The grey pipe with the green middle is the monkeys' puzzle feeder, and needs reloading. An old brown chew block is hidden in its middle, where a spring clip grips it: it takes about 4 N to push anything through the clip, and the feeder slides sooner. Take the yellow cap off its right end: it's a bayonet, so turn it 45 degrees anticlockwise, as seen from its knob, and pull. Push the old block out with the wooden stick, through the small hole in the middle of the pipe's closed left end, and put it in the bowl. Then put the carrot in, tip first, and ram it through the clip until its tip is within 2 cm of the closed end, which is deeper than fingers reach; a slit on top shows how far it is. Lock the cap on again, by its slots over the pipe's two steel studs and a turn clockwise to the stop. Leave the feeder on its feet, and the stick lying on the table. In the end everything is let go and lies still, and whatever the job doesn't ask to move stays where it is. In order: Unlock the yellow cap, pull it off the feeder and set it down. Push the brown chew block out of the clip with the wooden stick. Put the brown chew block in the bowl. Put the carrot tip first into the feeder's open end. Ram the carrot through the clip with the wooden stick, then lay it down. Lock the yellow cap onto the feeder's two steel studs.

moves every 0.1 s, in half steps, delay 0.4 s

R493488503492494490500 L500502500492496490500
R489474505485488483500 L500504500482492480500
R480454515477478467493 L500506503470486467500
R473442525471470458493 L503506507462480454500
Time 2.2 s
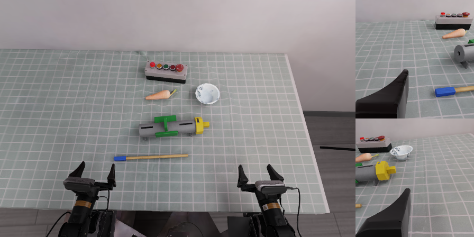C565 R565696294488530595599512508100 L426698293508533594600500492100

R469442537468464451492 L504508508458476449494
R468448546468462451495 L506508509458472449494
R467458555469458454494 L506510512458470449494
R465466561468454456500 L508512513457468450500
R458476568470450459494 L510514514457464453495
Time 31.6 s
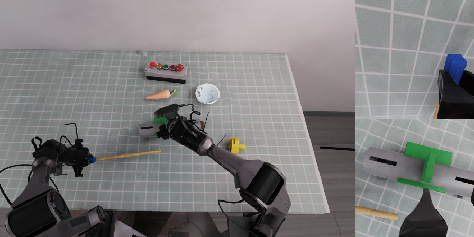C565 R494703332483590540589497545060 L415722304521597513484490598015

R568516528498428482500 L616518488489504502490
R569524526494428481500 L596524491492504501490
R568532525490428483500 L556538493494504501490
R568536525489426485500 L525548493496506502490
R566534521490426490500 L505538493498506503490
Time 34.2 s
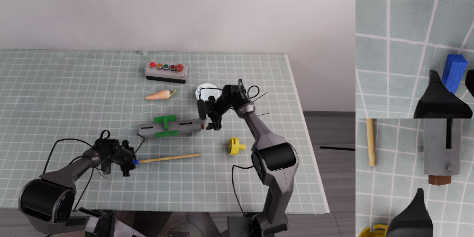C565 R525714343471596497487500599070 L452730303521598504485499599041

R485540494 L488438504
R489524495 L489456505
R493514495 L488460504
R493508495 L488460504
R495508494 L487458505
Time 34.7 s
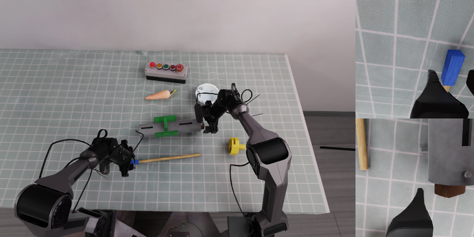C565 R523725342472596493487503599070 L451724302522597503485501599041

R495508494 L489468505
R495506494 L489472505
R495504497 L489474505
R497502498 L491472506
L491472506
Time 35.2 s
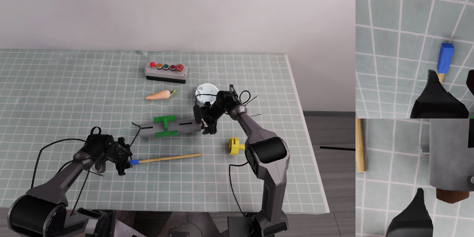C565 R523726342473596493488503599070 L450718302522597502486501599041

L491474506
L489474505
L491478506
R500498500498500499460 L491484506
R500498500498500499460 L493488507
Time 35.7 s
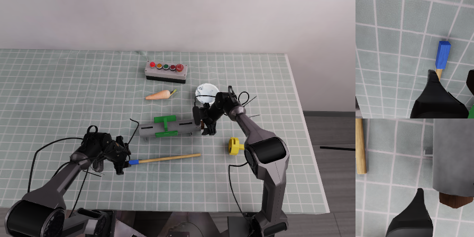C565 R522727341473596493487503599070 L449714302522597502486501599041

R499498502500500500460 L494490505
R500498503500500500460 L494490505
R500498503500500500460 L494490505
R500498503500500500460 L494492505
L498496503
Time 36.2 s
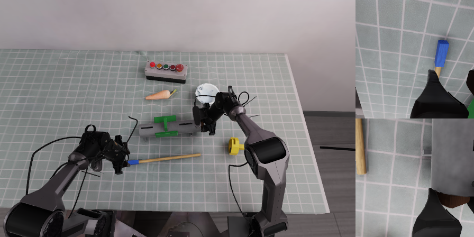C565 R522727341473596493487503599042 L449713301523597502486501599041

hold
hold
hold
R513500502 L505494518504516501500
R527500504 L511488537510532500500
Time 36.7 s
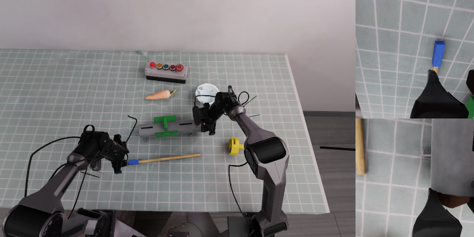C565 R522727342473596493487503599042 L448712302522598504485499599041

R549498507 L518484561517556500505
R564498506 L523486575522572500505
R566486510504500501490 L528488583523582502506
R563472515509500501490 L528488585525584503500
R545442536524498500490 L531490585524584504506
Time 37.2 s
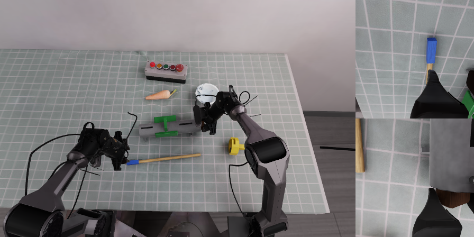C565 R525727343473596494488503599042 L449709307522597507498494600043

R529418557536496498490 L532492583524584504500
R513426582541492487490 L532494581525584505505
R504442603540490477490 L534496577525586505500
R497462613540488467490 L537498577525584505505
R492484614533488462490 L538500578528584505500
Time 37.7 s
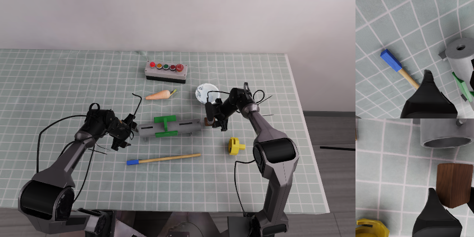C565 R535721348473596501488496599042 L454705325525596511551477583052

R487492613532490461490 L540502576528584505506
R490494612530490460490 L541504575529584508500
R494494589523492467490 L539506573529584508505
R499494565518494474490 L539508571530584509500
R503496534510498485490 L541510567529584511505
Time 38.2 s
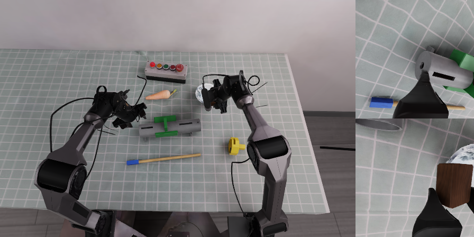C565 R534713372490596526475473593042 L458704340527595514588470536060

R502496514506500492490 L541510567531582512500
R502496504 L540512565531582512506
R500496503 L541514563532582513500
R500496503 L541518560532582513505
L542520559532582513500
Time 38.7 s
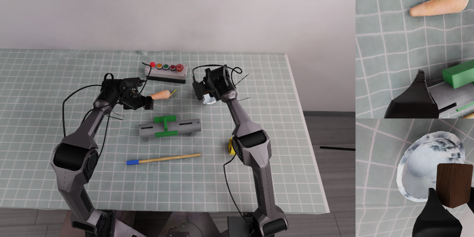C565 R533713385504593536466467588042 L462706355529594518594475477067

L542520556534582514505
L541522553533580516500
L541522550535580517506
L540524547535580517500
L536522535530566513500
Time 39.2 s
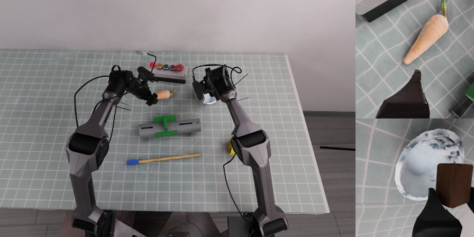C565 R533712385505593537466467588042 L466709369530593522568495427075

L533520526522552510500
L528512512512530504500
L524506504506516499500
L518506498501508498500
L518504495500506497500
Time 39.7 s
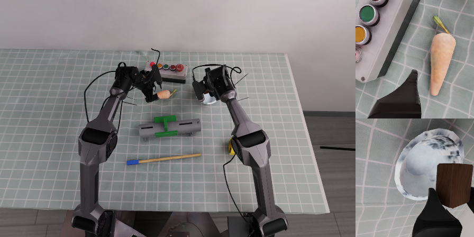C565 R533712385505593537466467588042 L469714380532591527525519405080

L518506495
L518506495
L515504496
L509502497
L504500501
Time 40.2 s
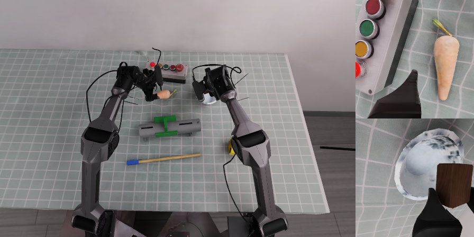C565 R533712385505593537466467588042 L470714381532591527519522404080

hold
hold
hold
hold
R500508500
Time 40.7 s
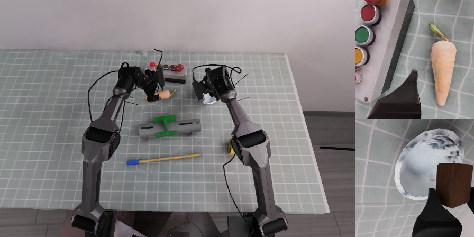C565 R533712385505593537466467588042 L472714381534590526518521404080

R499516502
R499530502
R499538502
R499536502
R499534502
R500532500
R500530500
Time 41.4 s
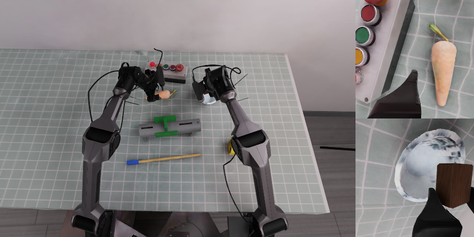C565 R533715385505593537466467588042 L472714381534590526518521404080

R500530500
R500526500
R498526499
R498528499
R498524499
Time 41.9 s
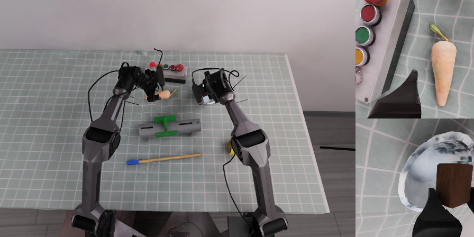C565 R533719385505593537466466588042 L472714381534590526518521404080

R500518500
R501514498
R501510498
R501510498
R501510498
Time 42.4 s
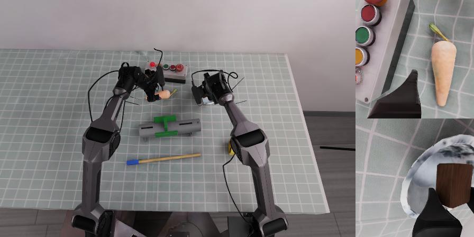C565 R533722385505593537466466588042 L472714381534590526518521404080

R500508500
R500506500
hold
hold
hold
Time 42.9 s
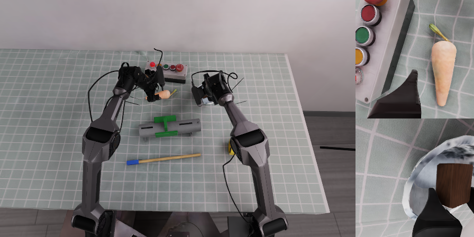C565 R533723385505593537466467588042 L472714381534590526518521404080

R500500500500500500514
R500500500500500500511
R500500500500500500509
hold
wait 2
R502472494
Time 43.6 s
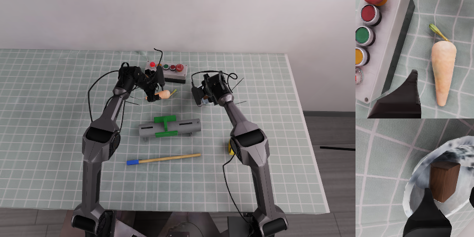C565 R533723385505593537466467588052 L472714381534590526518521404080

R502446490
R498416472
R491388460499500504500
R473406427498504510506
R457442394494508515506
R444472374492512519509
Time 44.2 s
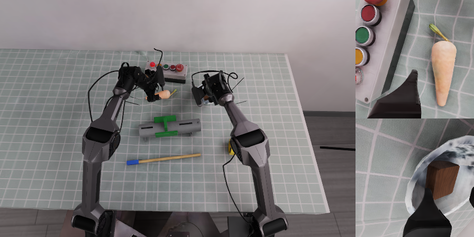C565 R534719384506593536467468589052 L472714381534590526518521404080

R434482371492512521506
R433478373496514524508
R434476374496514524505
R432480377494514523508
R429486378491514520506
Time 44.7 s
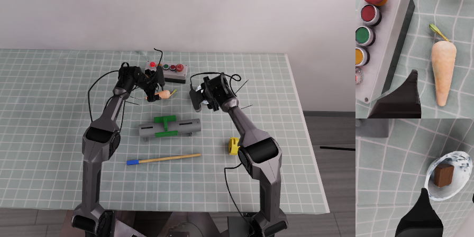C565 R527708364501595532473469591062 L472714381534590526518521404080

R427498381487512515500
R423510383483510510500
R422524387479508502500
R422532387473508496500
R422540387470506491500
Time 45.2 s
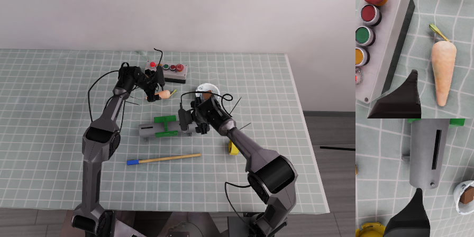C565 R513706338493596528485472595073 L472714381534590526518521404080

R418548390468506490500
R431540410474504492500
R447528429479504495500
R471512461487502498500
R488502482491502499500
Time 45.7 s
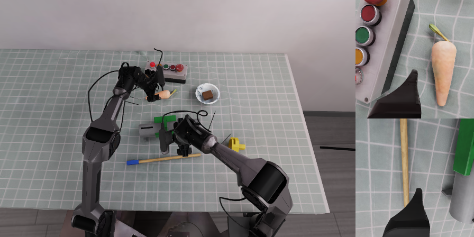C565 R496713316496599513487487598073 L472714381534590526518521404080

R497498493
R498498496
R498498496
R498498496
R500498497
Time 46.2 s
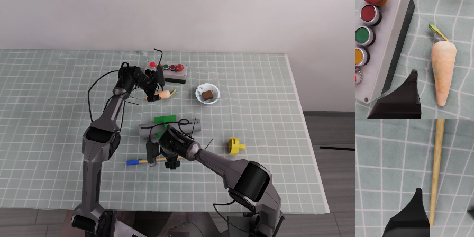C565 R489717307498600505488495599073 L472714381534590526518521404080

hold
hold
hold
hold
R502512501500500497494 L509512501500500500493
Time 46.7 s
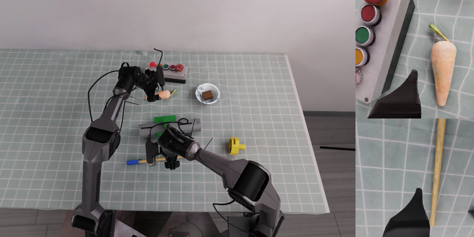C565 R489716307498600504489496599073 L472714381534590526518521404080

R500524503498500496494 L517524504500502500493
R500542503496500495486 L526540508500504500482
R501548506496500495489 L534546511503506500486
R501540506496500495494 L533538508503504500493
R501536506498502496488 L530528509
R500532507500502497488 L525520510
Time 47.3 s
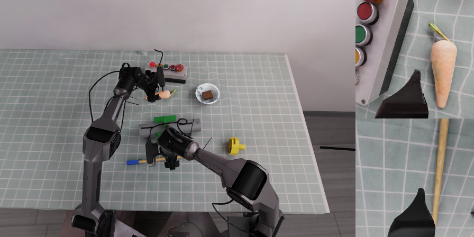C565 R489720306501600502488498599062 L473718381534591525518520404067

R499528509500502497494 L519516511
R499524509 L518516510
R499520509 L517514507
R499518509500500500495 L517512507
R500518510500500500495 L515510506
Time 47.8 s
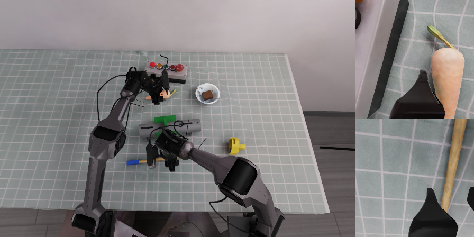C565 R490728306506600498488502599045 L477725382534591524516520403061

R500518510 L514510507
R500512510500502500500 L513508506
R499506509 L511502505
R499502509 L510498502
R500500507 L509496501
